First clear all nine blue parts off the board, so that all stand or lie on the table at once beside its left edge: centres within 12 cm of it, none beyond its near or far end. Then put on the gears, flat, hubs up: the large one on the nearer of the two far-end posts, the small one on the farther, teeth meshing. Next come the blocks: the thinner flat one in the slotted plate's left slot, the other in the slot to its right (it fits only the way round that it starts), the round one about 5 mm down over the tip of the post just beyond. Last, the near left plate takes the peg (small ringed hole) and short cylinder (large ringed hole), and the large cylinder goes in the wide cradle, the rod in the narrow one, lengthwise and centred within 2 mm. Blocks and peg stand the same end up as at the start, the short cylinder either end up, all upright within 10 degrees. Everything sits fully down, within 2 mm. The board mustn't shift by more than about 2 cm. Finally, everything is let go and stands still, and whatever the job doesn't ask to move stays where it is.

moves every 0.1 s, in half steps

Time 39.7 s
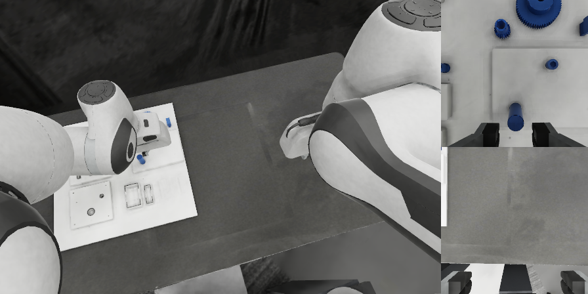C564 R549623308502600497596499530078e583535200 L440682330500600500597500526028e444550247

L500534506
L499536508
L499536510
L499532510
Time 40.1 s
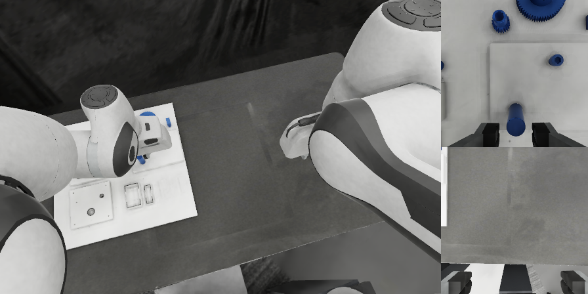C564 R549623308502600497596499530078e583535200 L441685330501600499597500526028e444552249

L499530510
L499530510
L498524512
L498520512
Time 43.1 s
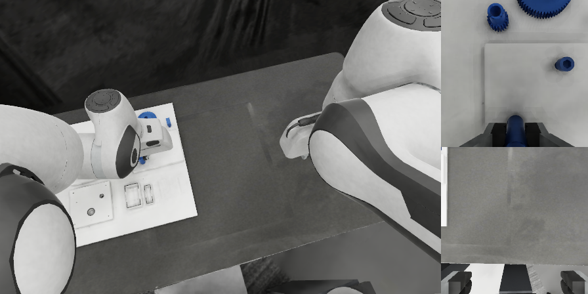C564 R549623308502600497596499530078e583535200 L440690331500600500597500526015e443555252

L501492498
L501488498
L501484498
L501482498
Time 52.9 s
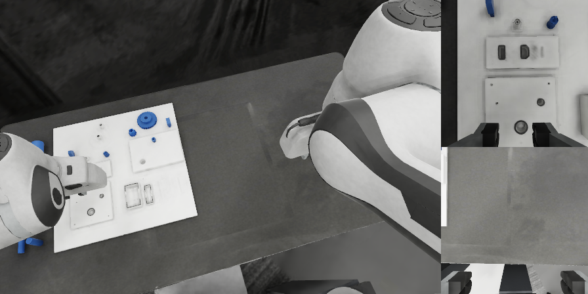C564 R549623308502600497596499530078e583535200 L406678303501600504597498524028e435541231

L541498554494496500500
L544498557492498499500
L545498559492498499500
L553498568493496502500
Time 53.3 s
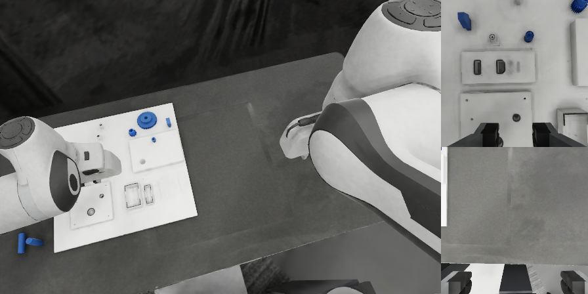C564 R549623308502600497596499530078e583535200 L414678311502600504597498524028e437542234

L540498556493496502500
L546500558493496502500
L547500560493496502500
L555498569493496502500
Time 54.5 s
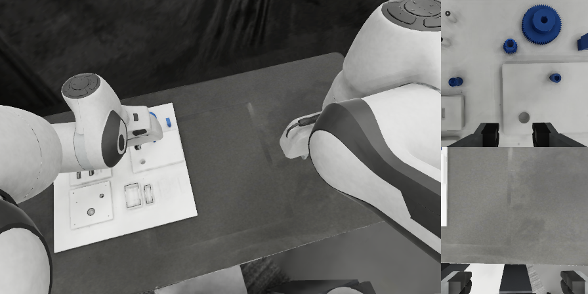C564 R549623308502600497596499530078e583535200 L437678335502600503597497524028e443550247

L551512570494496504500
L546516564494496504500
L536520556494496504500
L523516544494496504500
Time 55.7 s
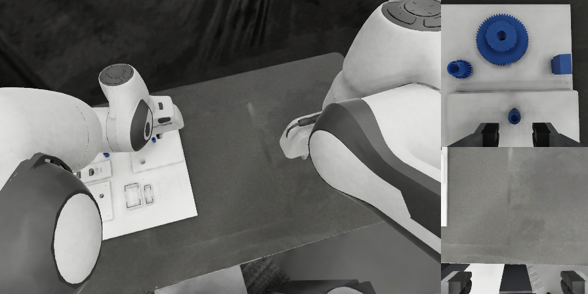C564 R549623308502600497596499530078e583535200 L448687347503600502597496524028e446560256

L495506509496496505500
L495502509496496505500
L494498511496496505500
L494494511496496505500
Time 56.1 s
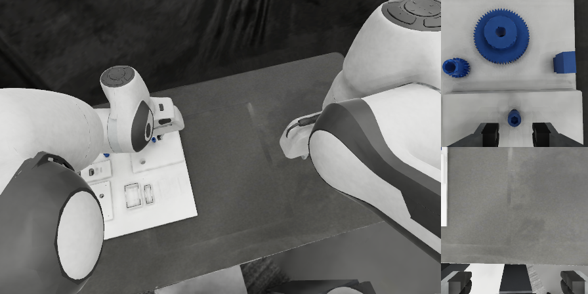C564 R549623308502600497596499530078e583535200 L448688346503600502597496524028e446561257

L494492511498496506500
L494492511496496505500
L495494509496498505500
L496496505
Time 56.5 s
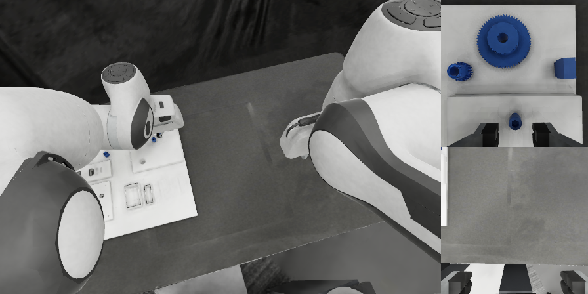C564 R549623308502600497596499530078e583535200 L447687348502600501597498525028e446561257

hold
hold
hold
hold
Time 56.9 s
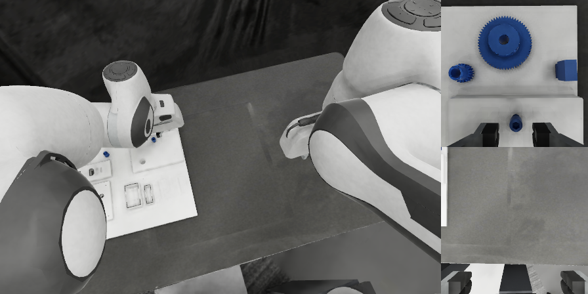C564 R549623308502600497596499530078e583535200 L447687348501600500597499526028e446561258

hold
L502508501
L501514503
L501518503
L501520504
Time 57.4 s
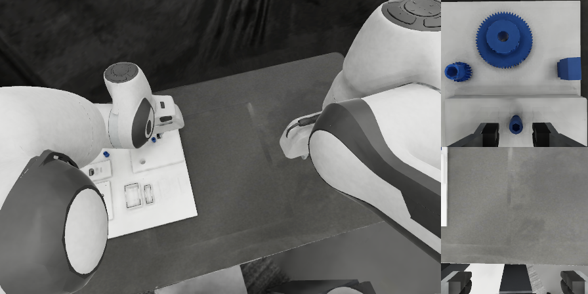C564 R549623308502600497596499530078e583535200 L447689348501600500597499525028e446562258

L501522504
L501520504
L499518502
L499516502
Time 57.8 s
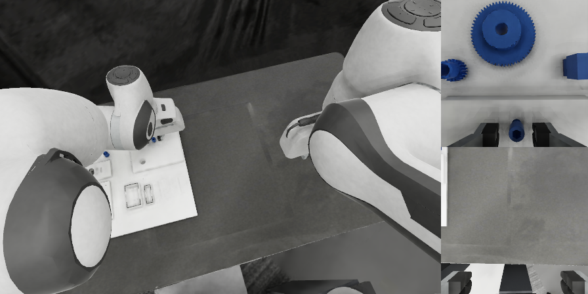C564 R549623308502600497596499530078e583535200 L447692347501600498597500525028e446564259

L501510504
L501506504
L502504507506500500500
L502502507506500500500
L502502507506500500500
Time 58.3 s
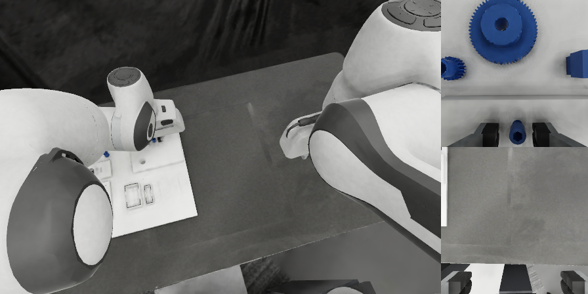C564 R549623308502600497596499530078e583535200 L447692347501600498597500525028e446564260

L500502506506500500500
L501502504
hold
hold
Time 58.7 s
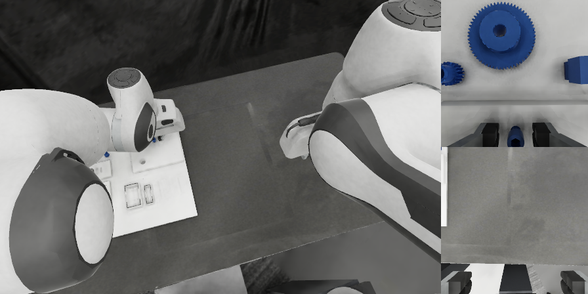C564 R549623308502600497596499530078e583535200 L447693348501600501597499525028e446565260

hold
L499498496
L499498496
L499498496
L499498496500500500495
L499498496500500500495
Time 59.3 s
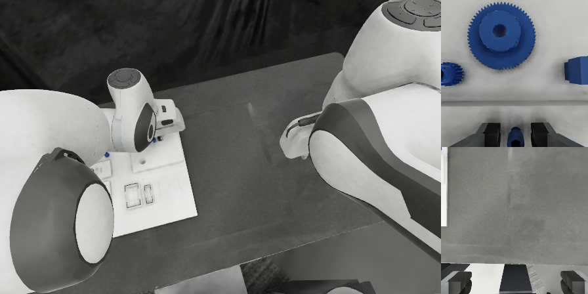C564 R549623308502600497596499530078e583535200 L447693348501600501597499525022e446565260

L499498496500500500490
L501498496500500500490
L501496498500500500495
L501496498500500500494
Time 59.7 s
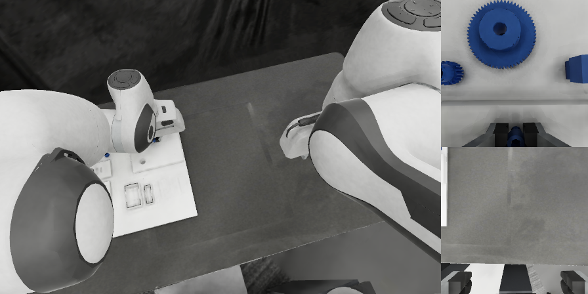C564 R549623308502600497596499530078e583535200 L447693348501600501597499525012e446565260

L501496498500500500495
L501496498500500500494
L501496498500500500505
hold
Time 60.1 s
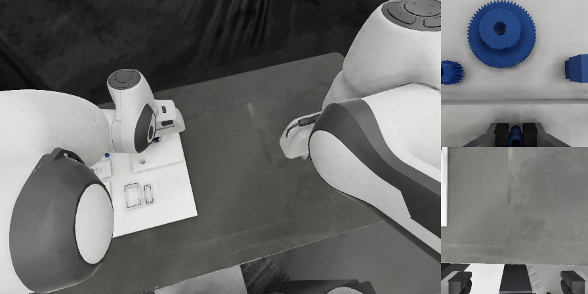C564 R549623308502600497596499530078e583535200 L447693348501600501597499525012e447565260

L500494500
L500492500
L500490500
L501488498
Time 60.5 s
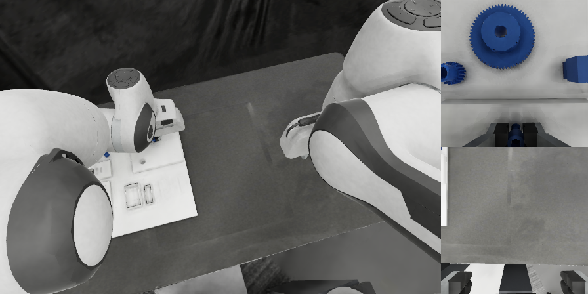C564 R549623308502600497596499530078e583535200 L447692348500600501597499525012e447564259

L501486498
L501484498
L501480498
L501478498
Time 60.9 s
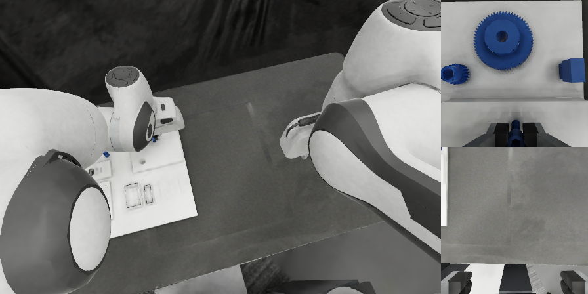C564 R549623308502600497596499530078e583535200 L447690348500600502597499525012e447563258

L501474498
L501472496
L492464487
L484458478494500498500
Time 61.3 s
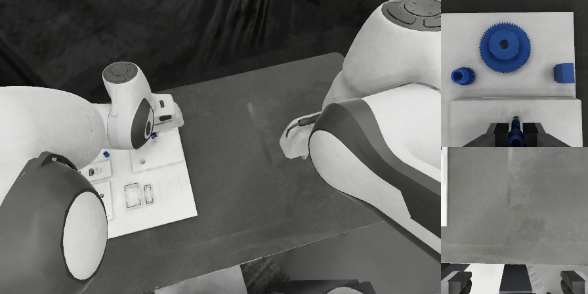C564 R549623308502600497596499530078e583535200 L447686348500600503597499525012e447560257

L461466459494500498500
L441476444494500498500
L432486437492500497500
L428494432495502496500
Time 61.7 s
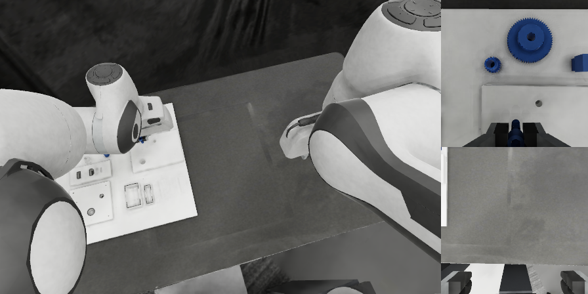C564 R549623308502600497596499530078e583535200 L439682342499600502596500528012e444556252

L426496431497504497500
L428498432499506496500
L448498449499506496500
L447496451501506496500
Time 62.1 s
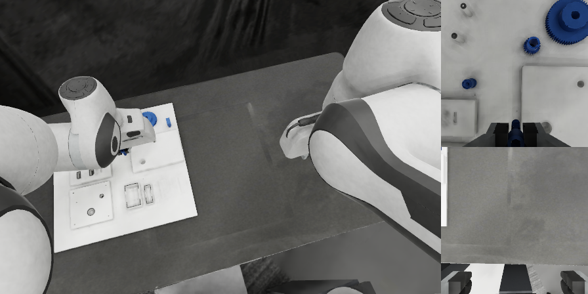C564 R549623308502600497596499530078e583535200 L429682333499600500596501528012e440552248

L445496450501506496500
L437496443501506496500
L448498455501504496500
L444496452501504496500
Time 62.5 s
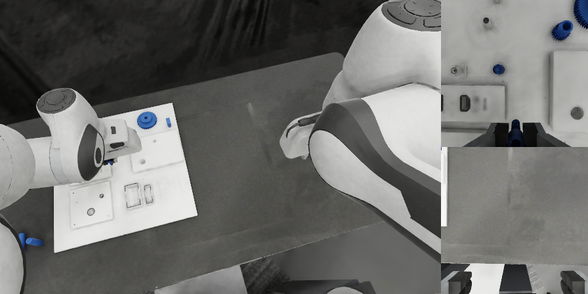C564 R549623308502600497596499530078e583535200 L420682325499600500596501528012e437550245

L442496451501504496500
L434498444502506494500
L449498456502504494500
L444498454502504494500
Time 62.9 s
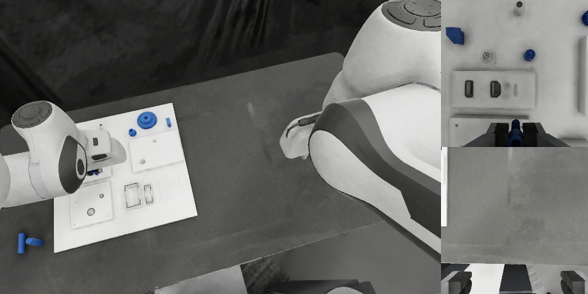C564 R549623308502600497596499530078e583535200 L411682318499600500596501527012e434548241

L442498451501504496500
L436498447501506496500
L449498458503504497500
L445498456503504497500
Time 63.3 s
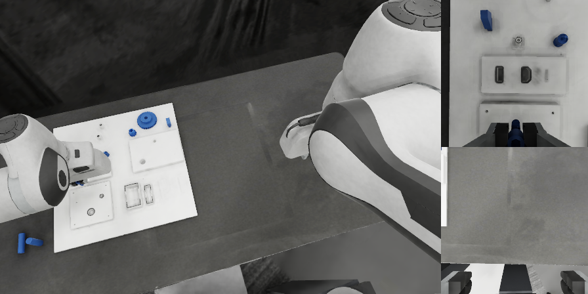C564 R549623308502600497596499530078e583535200 L402682310499600500596501527012e431546238

L442498453503504497500
L434498446501506496500
L446498459501504496500
L443502456501504496500
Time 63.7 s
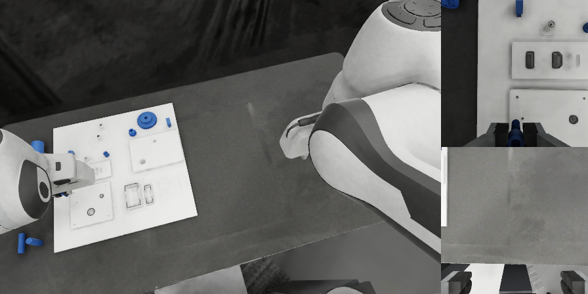C564 R549623308502600497596499530078e583535200 L394682303499600499596501527012e429545235

L441504455503504497500
L435508449503506497500
L431516447503504497500
L436522451503504497500
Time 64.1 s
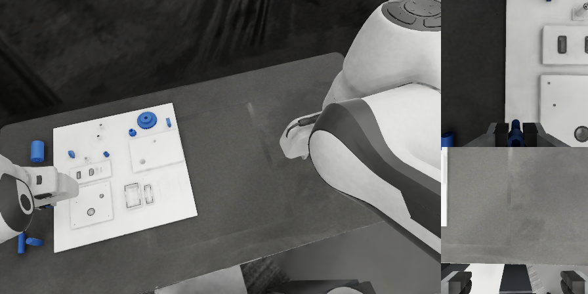C564 R549623308502600497596499530078e583535200 L385683295499600500596501527012e425545232

L446524461503504497500
L462524475503504497500
L473532487501504496500
L480536496501506496500
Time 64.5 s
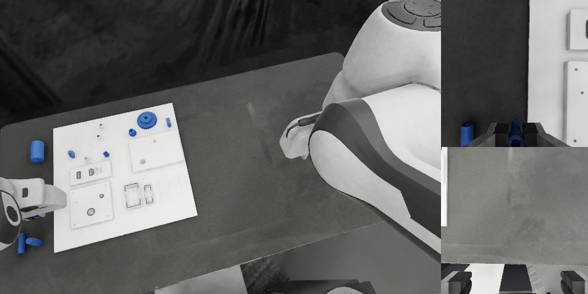C564 R549623308502600497596499530078e583535200 L379685289499600500596501528012e422545231

L483540501501506496500
L482538503503504497500
L480536502503504497500
L480530504503504497500
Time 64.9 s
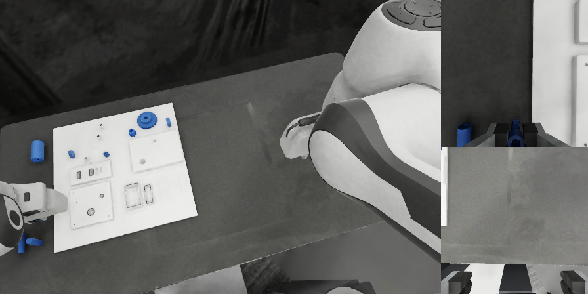C564 R549623308502600497596499530078e583535200 L379688288499600500596501527012e421547232

L483530507
L484530509
L485530512
L485528512
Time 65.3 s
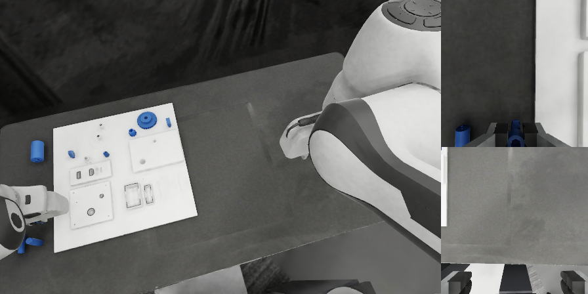C564 R549623308502600497596499530078e583535200 L378690287499600500596501527012e420548233

L485524512
L483520513
L483516513
L483516513
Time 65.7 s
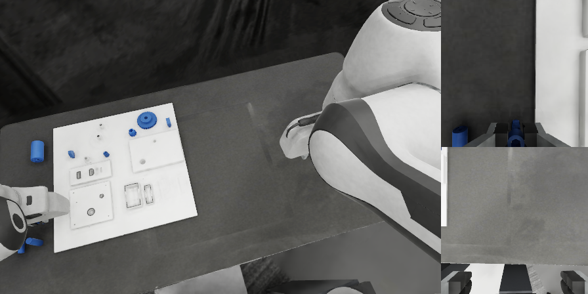C564 R549623308502600497596499530078e583535200 L378691287500600500596500527012e419549233

L483516513
L485516512
L491512509
L496508507
